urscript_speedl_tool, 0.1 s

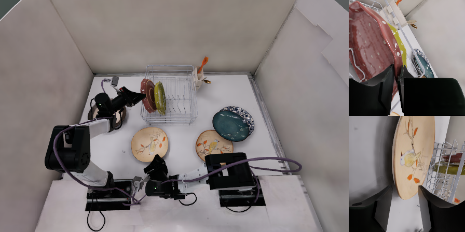R -84 808 232, -50 46 73, -12 -88 46, 42. L -158 642 510, 70 0 72, 48 -74 -47, 11. Camera 852, 0 86 52, 100 0 0

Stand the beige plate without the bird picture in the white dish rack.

speedl(in_tool([-0.014, 0.004, 0.073, 0.06, 0.03, 0.03]), a=5) # right
rq_move(156) # right
speedl(in_tool([-0.061, -0.018, 0.032, 0.08, -0.11, 0.08]), a=5) # left
rq_move(255) # left
